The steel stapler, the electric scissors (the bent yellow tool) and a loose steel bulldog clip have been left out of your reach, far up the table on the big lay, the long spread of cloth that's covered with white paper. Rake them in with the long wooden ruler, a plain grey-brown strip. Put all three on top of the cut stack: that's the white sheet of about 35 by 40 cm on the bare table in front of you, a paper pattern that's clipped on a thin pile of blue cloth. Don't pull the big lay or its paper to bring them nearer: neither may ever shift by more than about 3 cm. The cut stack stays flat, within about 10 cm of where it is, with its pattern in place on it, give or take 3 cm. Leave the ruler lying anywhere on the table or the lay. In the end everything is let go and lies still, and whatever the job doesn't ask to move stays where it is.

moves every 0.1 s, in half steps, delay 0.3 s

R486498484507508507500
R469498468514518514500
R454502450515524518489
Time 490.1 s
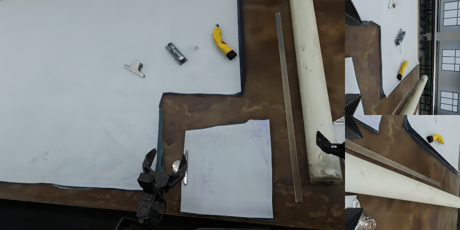C562 R590708329488559580599498516108e577697207 L451706319526524593596496474108e416683176

R447504443515528518490
R450504449508524515487
R453510454502518512492e471482423
R464506459499516508491
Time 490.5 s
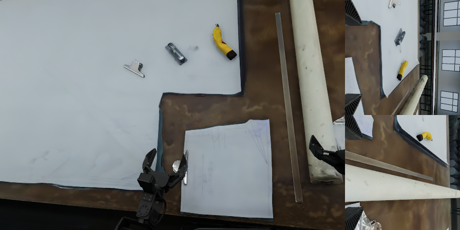C562 R584706323495550586600506503104e563700199 L451706319526524593596496474108e416683176

R463512455495516509493
R457512458492514511489
R456514458490514514492
R460512461488514514489e507490481
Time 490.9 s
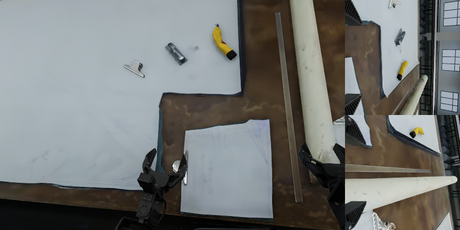C562 R576707314504548588598514488091e553698185 L451706319526524593596496474108e416683176

R463514465484512514492
R471514470482508515490
R478508477484508514493e513508518
R487512480483508511492e516508524
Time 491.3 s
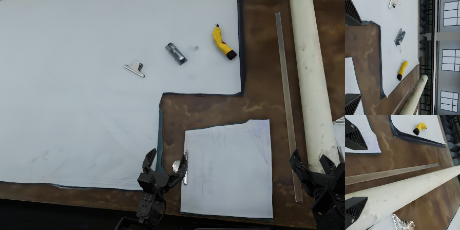C562 R567710306507555583595522477080e553696179 L451706319526524593596496474108e416683176

R487514482483504511494
R487514482481502511492
R489512483482504513494e540504525
R490514485480502513492e575494513
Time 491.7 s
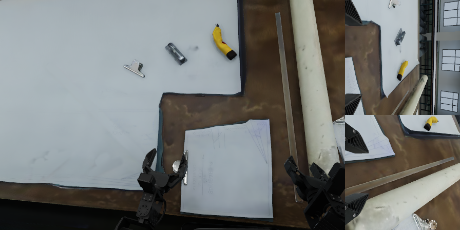C562 R561713300505566575591528469070e555697183 L451706319526524593596496474108e416683176

R487522478475498510494
R487522480475496508491
R487520482475494508494e598478520
R493522483473492506491e644450518
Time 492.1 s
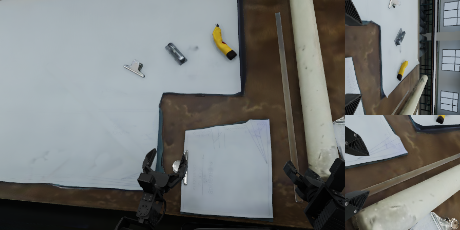C562 R559716296500577564587531462061e563698188 L451706319526524593596496474108e416683176

R499526476470488502494
R502532471465482499495
R504534471461480498500e635408569
R518538469460472490500e620400588
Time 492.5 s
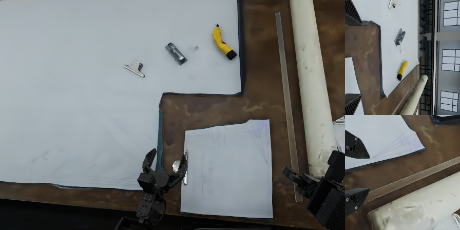C562 R556720292492587548587530460052e584691193 L451706319526524593596496474108e416683176

R524540468459466484500
R527536474467468481500
R525530480477468479500e540436579
R522522483483472482500e527448561
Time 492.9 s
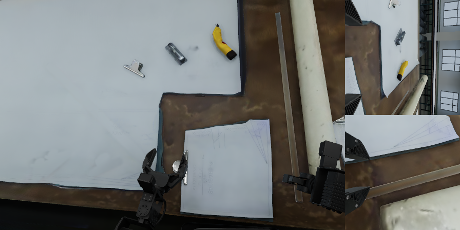C562 R557727285489597520593517469049e607675206 L451706319526524593596496474108e416683176

R521516489488478486500
R511508494495488493500
R504502499
hold
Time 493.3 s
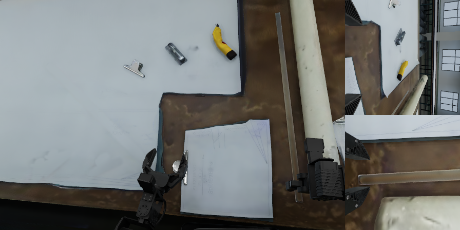C562 R561733280499600502599502487049e615664220 L451706319526524593596496474108e416683176

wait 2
R504520501
R508538501
R508546497498500500494
R503544495498500500494e505486509
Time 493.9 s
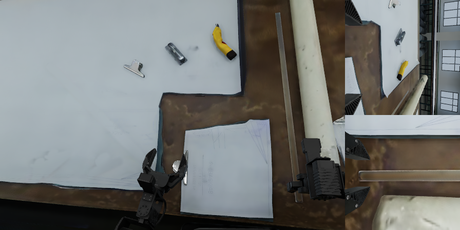C562 R562734280501600502600499491049e615663222 L451706319526524593596496474108e416683176

R502534498498502500495e510480513
R508522501
R502512502
R500504498
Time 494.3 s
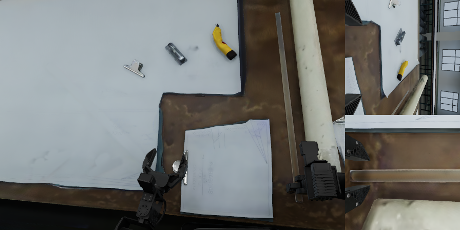C562 R563742280500600501600500491044e615663223 L451706319526524593596496474108e416683176

hold
hold
R500506500
R500510500
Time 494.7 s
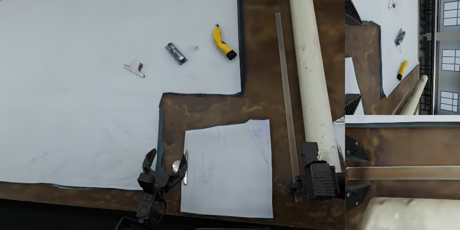C562 R564744280501600501600499490043e615662224 L451706319526524593596496474108e416683176

R500512498
R500512498e505488507
R500508498e505488507
R504502501
hold
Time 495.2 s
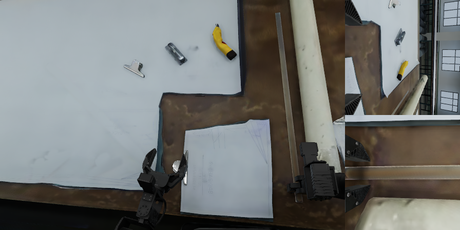C562 R563746280501600501600500490043e615662224 L451706319526524593596496474108e416683176

hold
R502500500500500500460
R502502500500500500460
R500504498500500500468
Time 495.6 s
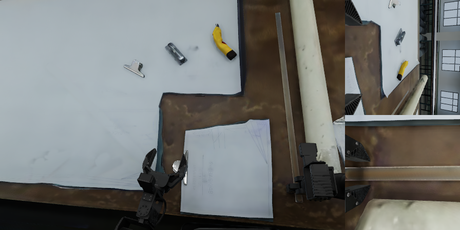C562 R563746280501600501600499490043e616661224 L451706319526524593596496474108e416683176

R499506496500500500478
R499506496498500500478
R499506496498500500478
R499506496
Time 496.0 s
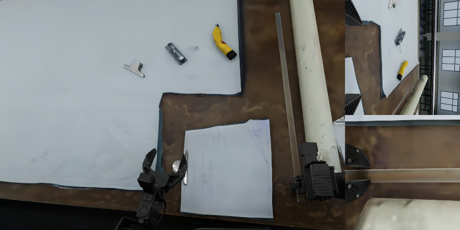C562 R564746281501600502600499491024e616661225 L451706319526524593596496474108e416683176

R499506496
R499506496
R499506496
R499506496
R499506496
R499506496
R499506496
R499506496
R493476497502500500490
R490448497504498499490
R469422513508488501490
R454412531512482500490
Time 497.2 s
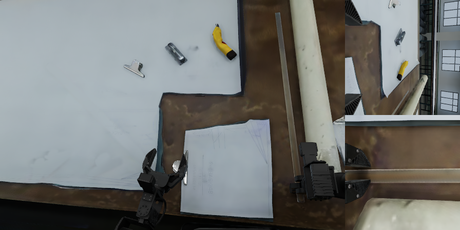C562 R564745280501600501600499491024e616661225 L451706319526524593596496474108e416683176

R437428556510474501490e480502568
R434448572508468501490e465506594
R440474586504464499490
R442492589502464500490
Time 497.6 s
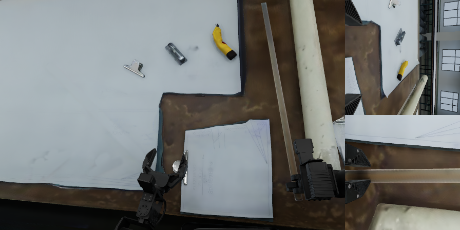C562 R557732283501600505600499500024e615659229 L451706319526524593596496474108e416683176

R444502591502464500490
R446502589500464500490
R444502589500464500490e426468600
R444502589500466500490e421456598
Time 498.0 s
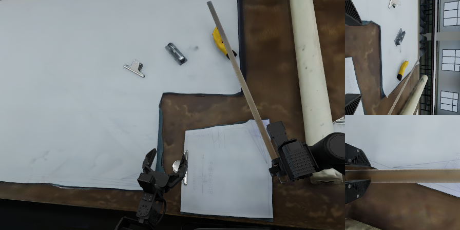C562 R545728298499600507597499525024e605661249 L451706319526524593596496474108e416683176

R453498594502466498490
R448498590500466498490
R450498574500470500490
R452494561500476502490e437428552
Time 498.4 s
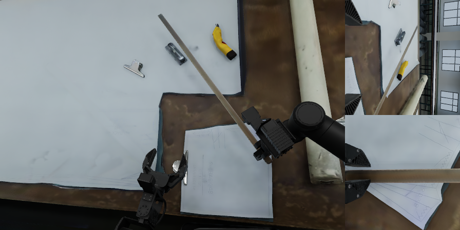C562 R534730316497600506587499549024e589657267 L451706319526524593596496474108e416683176

R482490541502486500490e470444531
R495490523502494498490e486472514
R501496508
hold
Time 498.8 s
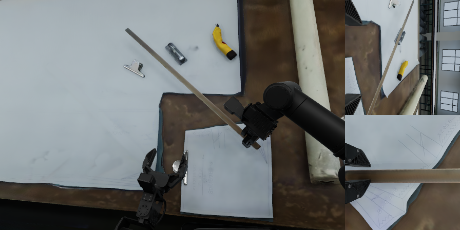C562 R525731328496600504576500565024e574650279 L451706319526524593596496474108e416683176

hold
hold
R498524498498500498490
R498550498493500495490
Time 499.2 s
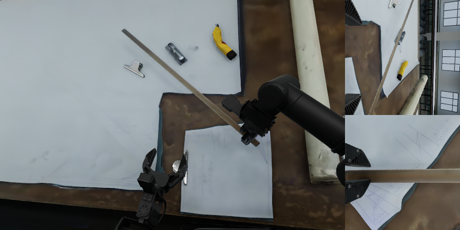C562 R525731330497600504575499566024e571647280 L451706319526524593596496474108e416683176

R495550495493492495490
R493536495495484495490e479480511
R493516497498478498490e494464511
R503502504501472496490
R503496504502470498490
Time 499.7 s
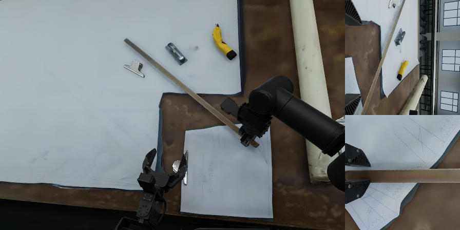C562 R524738330499600501573500568024e568648281 L451706319526524593596496474108e416683176

R498498500502470498490
R500498500502470498490e503454508
R500500500500470500490e503452508
R507498503502470498490
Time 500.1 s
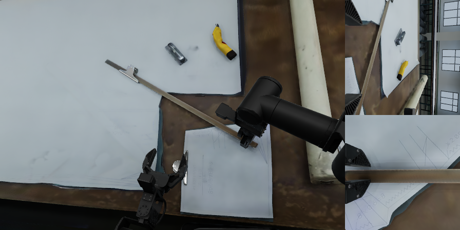C562 R523740330500600500558500581024e567642283 L451706319526524593596496474108e416683176

R504498501502470498490
R500500498500470498490
R500500500500470498490
R500500500500470498490
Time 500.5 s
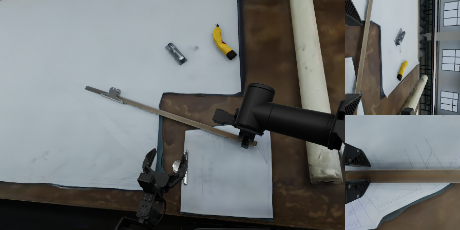C562 R522739330499600501540500592024e568634284 L451706319526524593596496474108e416683176

R498500498500470500490
R500500498502474500490
R502500498500478500490
R499502494498486500490
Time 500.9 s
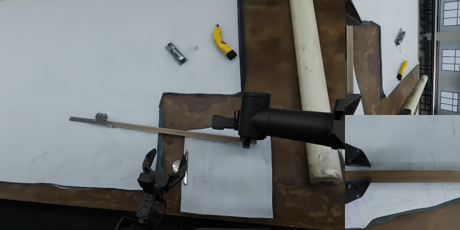C562 R521739331500600500519500598024e568630284 L451706319526524593596496474108e416683176

R502500498e506508499
Re504510499
R497502496
hold
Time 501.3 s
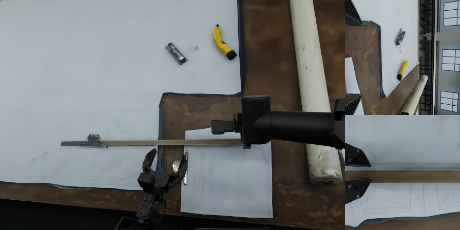C562 R521739331500600501506499600024e569627284 L451706319526524593596496474108e416683176

hold
hold
hold
hold
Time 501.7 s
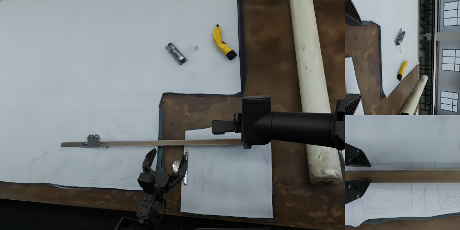C562 R521739330500600500506500600024e570628284 L451706319526524593596496474108e416683176

hold
R500500502500512500490
R500498502500524500490
R500492500500534500490
R500484500500538502490
R509452505503540510490
R520424509506544515490
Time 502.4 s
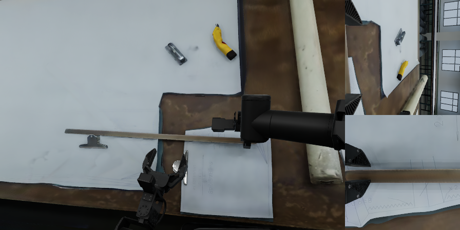C562 R521739330500600501518499598024e570630284 L451706319526524593596496474108e416683176

R529440518506548511490
R527474516501548508490
R528502512498548502490
R532508514498548500490
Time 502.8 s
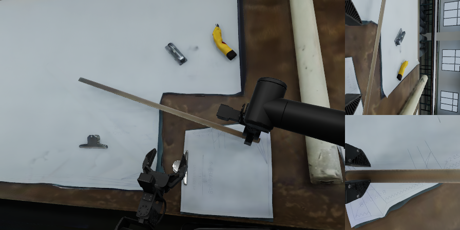C562 R525729332495600505546498589024e575633282 L451706319526524593596496474108e416683176

R528512512496548503490e502506498
R530512514496550501490e508494499
R541508516499540496490
R532506512500528498490
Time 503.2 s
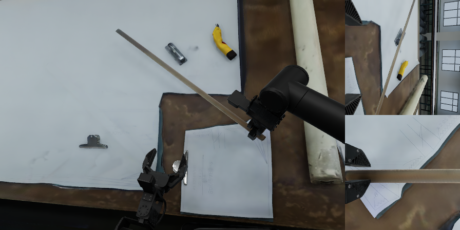C562 R530728334495600506574499568024e577638280 L451706319526524593596496474108e416683176

R515504504500514500490
R506504499
hold
Re498490502
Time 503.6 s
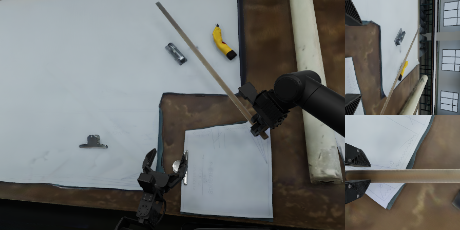C562 R536729337497600507588500547024e578638280 L451706319526524593596496474108e416683176

Re498490502
R506498501
hold
hold
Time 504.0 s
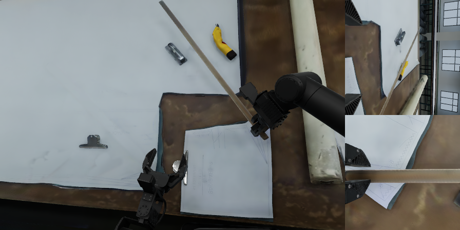C562 R536730336497600507589500546024e579638280 L451706319526524593596496474108e416683176

hold
hold
hold
hold
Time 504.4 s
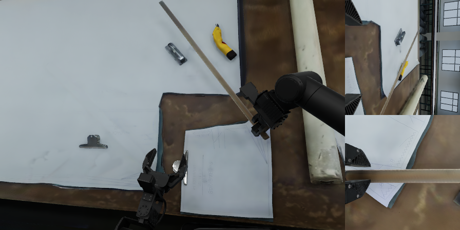C562 R536730337497600507588499547024e579637280 L451706319526524593596496474108e416683176

hold
R500526498493500497490
R500554498487500494490
R497554492491490493490
R499538490495482497490
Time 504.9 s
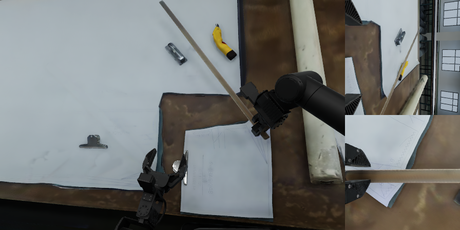C562 R536730337497600506589500546024e578637280 L451706319526524593596496474108e416683176

R500518488498476498490
R498508484500472498490e504478501
R498502484500470500490e510470501
R508500487500468498490
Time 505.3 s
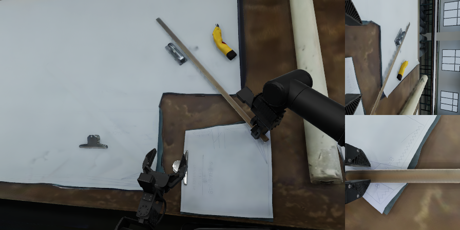C562 R537739336500600501584499553024e571639282 L451706319526524593596496474108e416683176

R508500489500468498490
R502500488500468498490
R500500486500468498490
R502500486500470500490
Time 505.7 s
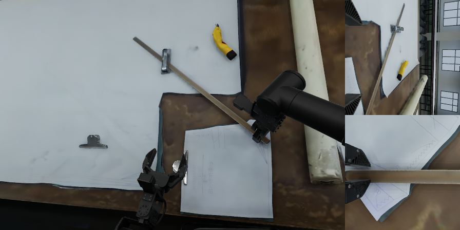C562 R536740334500600501571500570024e573635282 L451706319526524593596496474108e416683176

R504500487500470500490
R505500489500468498490
R502500488500468498490
R502500486500468500490
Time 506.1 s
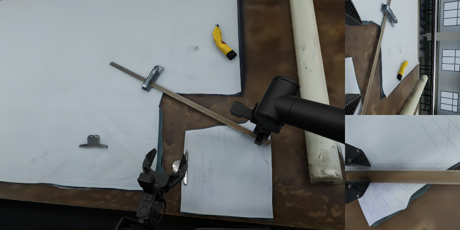C562 R536740332500600501554500584024e576631282 L451706319526524593596496474108e416683176

R506500487500470500490
R504500487500470498490
R503500490500472498490
R503502490500474500490
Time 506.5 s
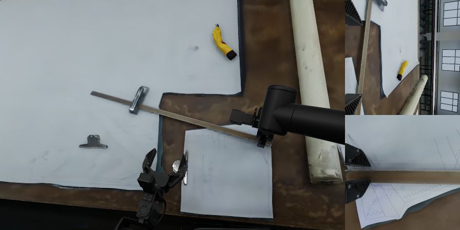C562 R536739330499600501534499594024e578627281 L451706319526524593596496474108e416683176

R503502493500486500490
R503502495
hold
hold
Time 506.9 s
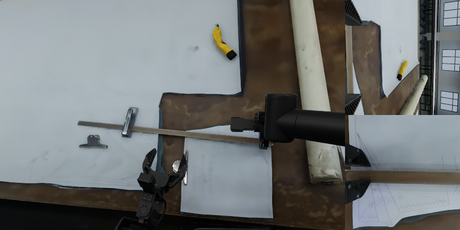C562 R537739329499600501516499599024e580624280 L451706319526524593596496474108e416683176

R500500498500512498490
R500500498500526498490
R496498503500536500490 Le461492510
R494500503500542502490 Le453488513
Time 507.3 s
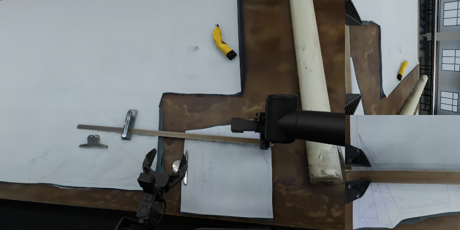C562 R537739328500600501517499599024e580624280 L451706319526524593596496474108e415683176

R491486507501546504490 L479510511494500503500
R489474510503546506490 L453518523488498502500
R487448522508548511490 L427514539485496506491
R486430528508550513490 L416516547483494509491e448514560
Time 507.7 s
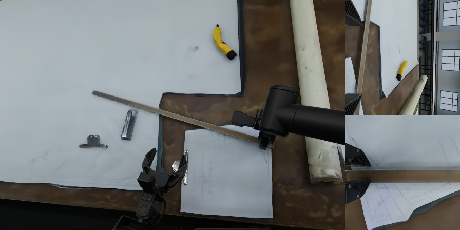C562 R538739328501600501543499590024e580628280 L450706319526525593596496474108e411682178

R487448536507554509490 L410510551485494508488e445514569
R485476537503554504490 L410514551483496509492
R488500530498554502490 L410514551483496509491
R486506532500554500490 L409510554483494509493
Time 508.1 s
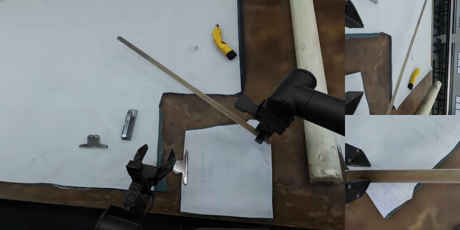C562 R536729332496600506572499570024e581631279 L437712325524538589597495476101e406685186

R492510529498554498490 L409510554483494509491
R490510528498552498490 L409508556485494510493
R492510527498552498490 L409510554483494511491
R490510526498552498490 L410512551483496509493
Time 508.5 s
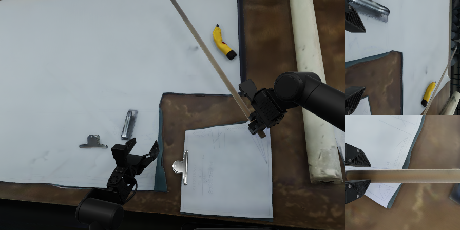C562 R533727338497600508593500536024e578633281 L421718333520552583598495479091e398688200

R491508520498542498490 L409508554483496509491
R492508513498532500490 L408512552481494509493
R495504507500516500490 L424506547485496508493
L435502540489498508495
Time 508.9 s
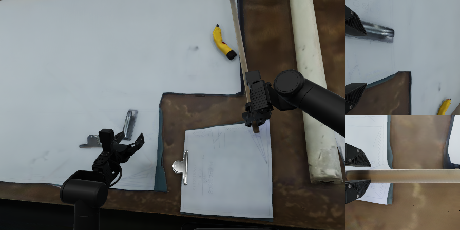C562 R531728344501600507600499499024e575636282 L404722342515564576598497482081e390686215

Re500514498 L461498524495498507500
Re500514498 L479492511499498506500
L491492505
L489490506
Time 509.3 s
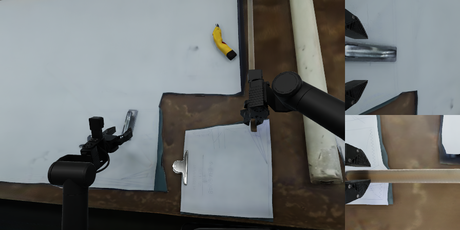C562 R531729345502600507599499489024e574637282 L391726349512572569599498484073e384681228

L489490506
L489490506
L492494503
L496496503
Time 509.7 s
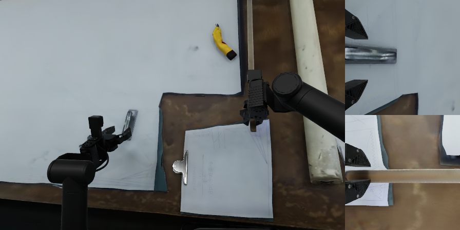C562 R530729345501600507599499489024e574639282 L391726350512572568599499485073e384680229

hold
hold
hold
L500526514
